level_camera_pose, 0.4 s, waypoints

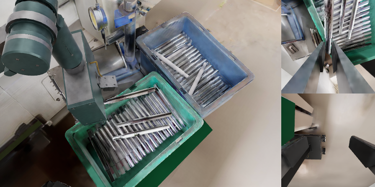R 360 495 -32, -1 100 0, 90 1 -43, 80. L -88 497 214, 11 99 -1, 25 -4 -97, 11. Camera 668, 1 90 43, 100 -1 0
R590624242499600500590501457080 L478624304511599499525496403011

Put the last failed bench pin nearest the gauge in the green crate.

L482636282502600498523498403000
